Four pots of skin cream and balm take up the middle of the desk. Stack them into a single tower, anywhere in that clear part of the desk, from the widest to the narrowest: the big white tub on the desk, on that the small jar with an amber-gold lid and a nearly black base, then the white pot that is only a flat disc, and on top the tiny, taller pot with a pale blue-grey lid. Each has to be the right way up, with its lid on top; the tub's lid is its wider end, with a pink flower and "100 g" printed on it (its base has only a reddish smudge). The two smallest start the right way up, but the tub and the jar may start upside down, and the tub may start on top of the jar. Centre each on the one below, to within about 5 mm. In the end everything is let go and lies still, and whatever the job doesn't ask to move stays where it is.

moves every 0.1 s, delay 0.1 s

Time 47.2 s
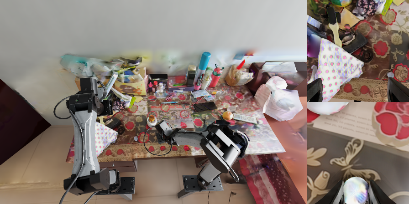C552 R516717356485587547595500531028 L438644355491588547598500518071

R494453507504497504490
R486442514503495503490
R477432523503493504490
R470431530503491505490
R467436533502490504490
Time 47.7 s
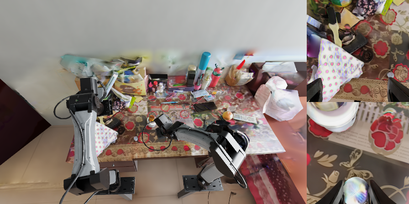C552 R515702359485588546594498535028 L438644355491588547598500518071

R469455530501490503490
R475474523500492502490
R481483516499493501490
R483485513499494501490
R485484513500495502490
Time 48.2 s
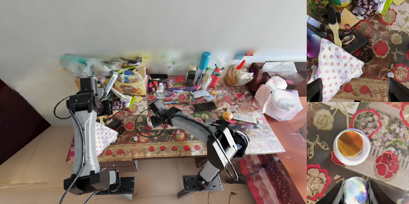C552 R506689369481587545591498542028 L438644355491588547598500518071

R487488512500496503490
R489491510500497503490
R489493509499497502490
R489493509499497502490
R488492510500497502490
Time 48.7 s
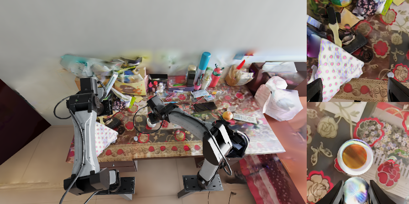C552 R503687372480588544590498544028 L438644355491588547598500518071

R490492508500497503490
R493493505500497503490
R494492504500498503490
R494492503500498503490
R494492503500498503490
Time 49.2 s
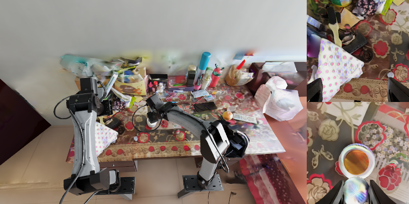C552 R502688374480588543589498545028 L438644355491588547598500518071

R494492503500498503490
R496494503
R498497501
hold
hold
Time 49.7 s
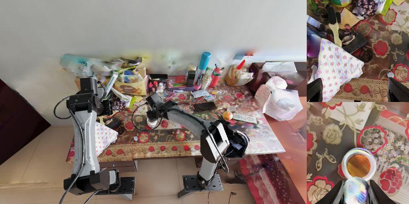C552 R500686375477587543589500546028 L438644355491588547598500518071

hold
hold
R498507507
R495515513
R494521515
R495523513
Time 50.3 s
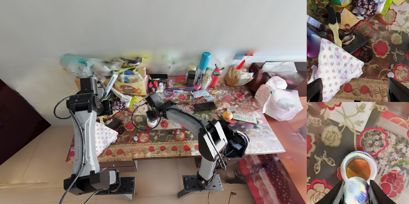C552 R500689377478587543589500546028 L438644355491588547598500518071

R497517508
R499513503
R501512499
R502513498
R504514496
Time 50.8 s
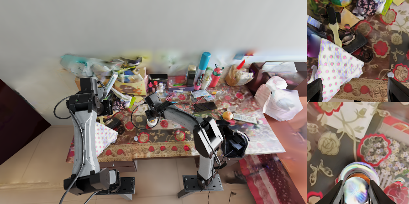C552 R498692381476586544589500546028 L438644355491588547598500518071

R504514495
R504512495
R504511496
R504511496
R504511496
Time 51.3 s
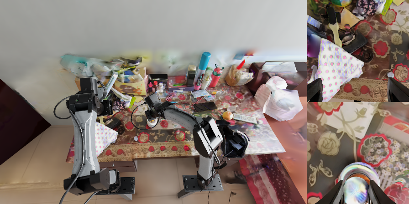C552 R498693381476586544589500547028 L438644355491588547598500518071

R504509496
R502505498
R501502499500500499530
R500500500500500500530
R500500500500500500517
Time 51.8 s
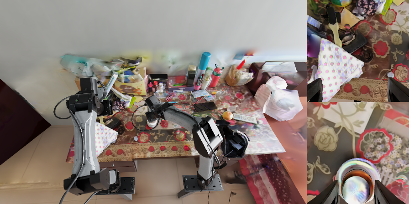C552 R499696380477587543589500547048 L438644355491588547598500518071

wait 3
R500486500503500502500
R500472500506500505500
R497459495505499504500
R494447490504498504500
R484450481504496504500
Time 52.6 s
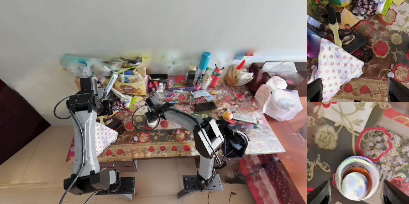C552 R500694379478588542589500547057 L438644355491588547598500518071

R473456475506495505500
R471467469505495504500
R474479469504497504500
R478486471504499504500
R481491472504500503500
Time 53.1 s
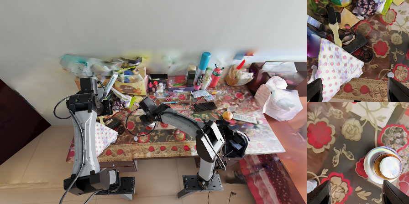C552 R490689368474588540584500554057 L438644355491588547598500518071

R483499470503500502500
R483505471503500501500
R485506472503500501500
R487507476502500501500
R490507481502500501500
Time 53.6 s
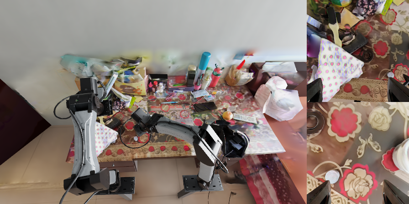C552 R482694356472588539581500559057 L438644355491588547598500518071

R492507486
R493507488
R495507489501501499500
R496507492
R497508494
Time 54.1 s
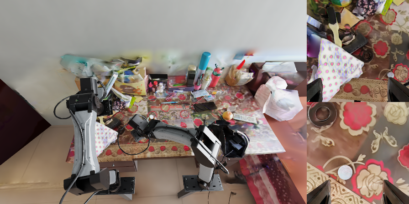C552 R478698351470587538580501560057 L438644355491588547598500518071

R498508495502501499500
R498508494
R498508494501500499500
R498507495
R499504496
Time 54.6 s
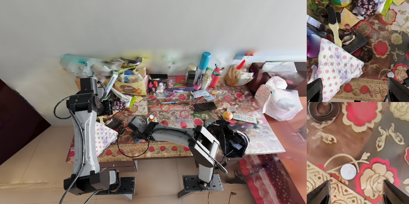C552 R478701349470588538579501561057 L437644355491588547598500518071

R498502497
R498500497
R498500497
R498500497
R498499497
R499500498
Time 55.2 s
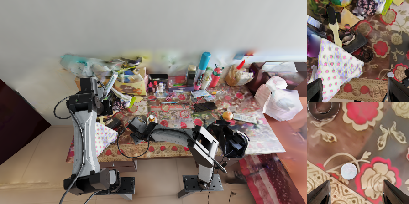C552 R477702349470588538579501561057 L438644355491588547598500518071

hold
hold
hold
hold
hold
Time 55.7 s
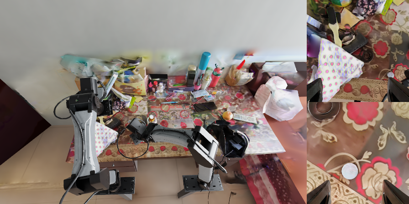C552 R477702349471587539580500560057 L438644355491588547598500518071

R496512501
R492524502
R491533501
R493534500
R494523501
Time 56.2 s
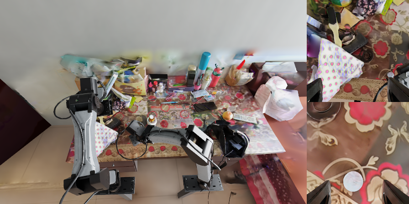C552 R474710350470587539580500560057 L437644355491588547598500518071

R496515501
R498506501
R499502500
hold
hold
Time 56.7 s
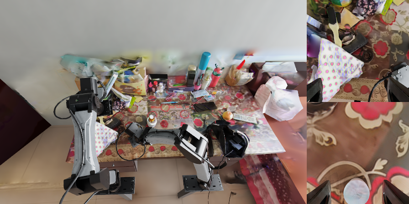C552 R473715350471587539580500560057 L437644355491588547598500518071

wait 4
R500500500500500500460
R499500500500500500460
R500500500500500500478
R500500500500500500490
R500500500500500500491
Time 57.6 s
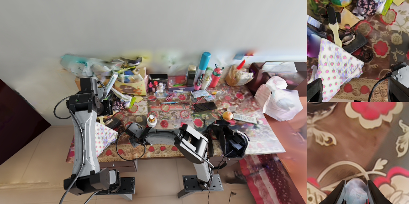C552 R473715350471587539580500560023 L437644355491588547598500518071

R499500500500500500491
R497486501502500503490
R495471503503500507490
R497457505503500506490
R500444507503500506490
R505430516503500506490
R508420525504500507490
R518423533503499507490
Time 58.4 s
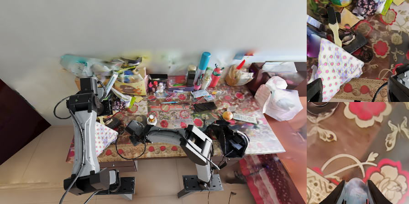C552 R476706350474589538580498560023 L437644355491588547598500518071

R524429537503498507490
R526442535502497506490
R525450531502495505490
R521457525502495505490
R519461522503495505490
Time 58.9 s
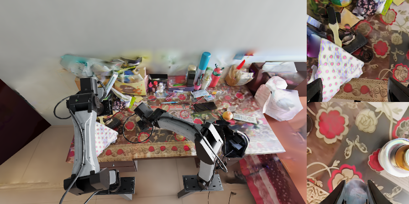C552 R488690363475589538582498558023 L437644355491588547598500518071

R516464520503495506490
R514466517503495506490
R512468515503495506490
R509469512503496506490
R507470510504496506490
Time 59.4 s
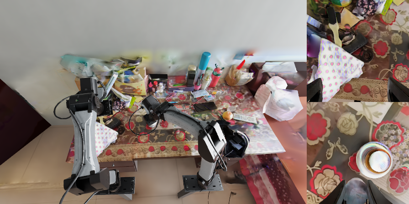C552 R496688370476590536581498559023 L437644355491588547598500518071

R505471509504497506490
R505473508504497506490
R505473508504497506490
R506473509504498506490
R505474508504498506490
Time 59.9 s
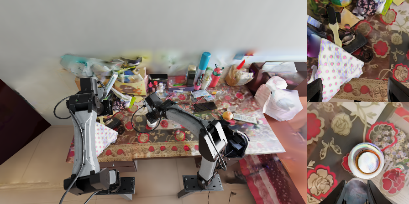C552 R499687372475590536580498560023 L437644355491588547598500518071

R503474506504498506490
R501474504504498506490
R499474503504498506490
R499474503504498506490
R500474503504498506490
R500474503504498506490
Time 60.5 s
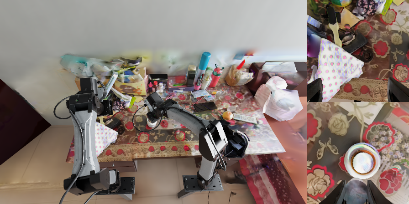C552 R500687373475590536580498560023 L437644355491588547598500518071

R499477503503498505490
R498484502502499503490
R499494500
hold
hold
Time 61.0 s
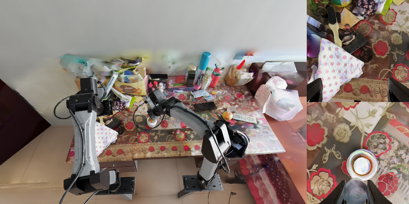C552 R500680374470587538579500561023 L437644355491588547598500518071

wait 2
R498509508
R496518515
R495526518
R495536516
R497535509497499497490
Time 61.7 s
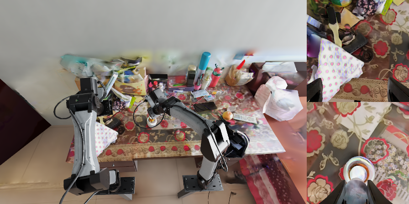C552 R499682378468585541579500561023 L437644355491588547598500518071

R499532503497499497490
R501529499496500497490
R503531497495500496490
R503530496495500496490
R503529496495500496490
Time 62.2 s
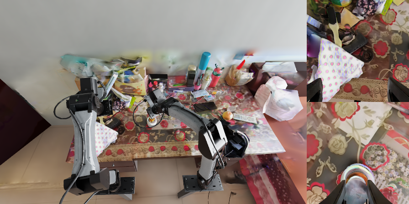C552 R498684381467585542579500561023 L437644355491588547598500518071

R503528496495500496490
R503527497495500496490
R503527497495500496490
R503522497496500497490
R502512498
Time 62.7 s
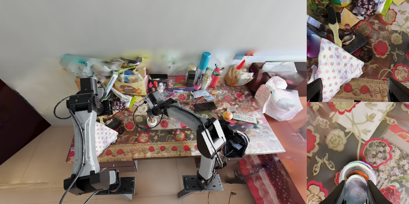C552 R498689380469587539579500561023 L437644355491588547598500518071

R501503500
R500500500500500500530
R500500500500500500530
R500500500500500500517
hold
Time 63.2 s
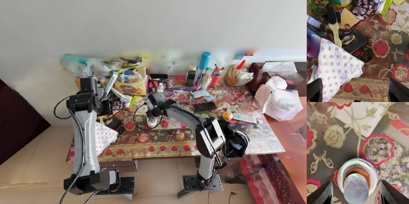C552 R499691380470587539579500561052 L437644355491588547598500518071

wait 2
R500486500503500502500
R500472499505500504500
R509462489504500504500
R518453478503500503500
R523455473503500502500
R521465474503500502500
R519478477501500501500
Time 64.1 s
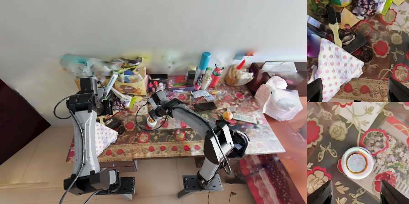C552 R503681374469587539579500561052 L437644355491588547598500518071

R517485480
R514486484500500500500
R512486486
R510486488
R509488489
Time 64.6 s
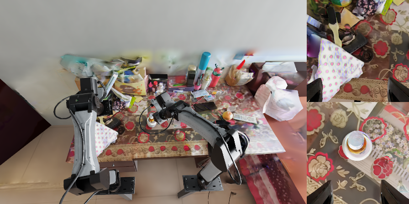C552 R509679367470588538579500561052 L437644355491588547598500518071

R509488489
R509489489
R509489489501500500500
R507489491
R505490494
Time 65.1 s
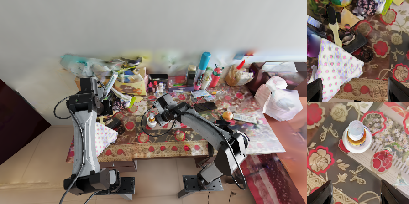C552 R511678364471588537579500561052 L437644355491588547598500518071

R504490496
R504490496
R503490496
R503490496
R502491497
R502496498
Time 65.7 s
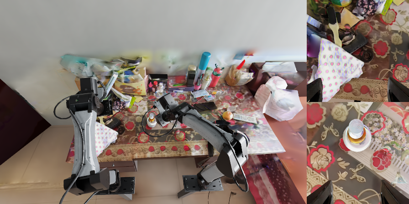C552 R512676363470588538579500561052 L437644355491588547598500518071

hold
hold
hold
hold
hold
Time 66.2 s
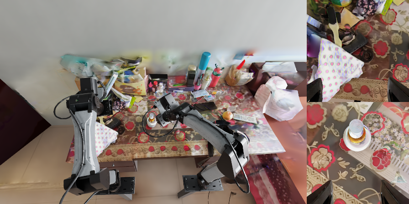C552 R512675362470587538579500561052 L437644355491588547598500518071

hold
hold
hold
hold
hold
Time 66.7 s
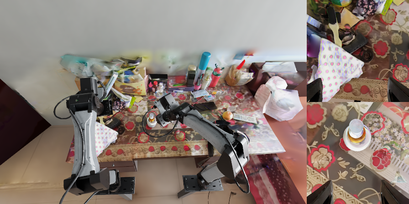C552 R512676362470587538579500561052 L437644355491588547598500518071

hold
hold
hold
hold
hold
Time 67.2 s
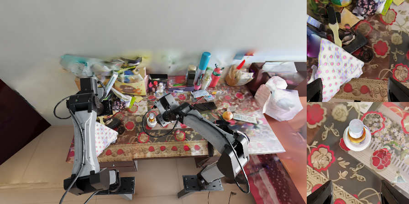C552 R512676362470587538579500561052 L437644355491588547598500518071

done
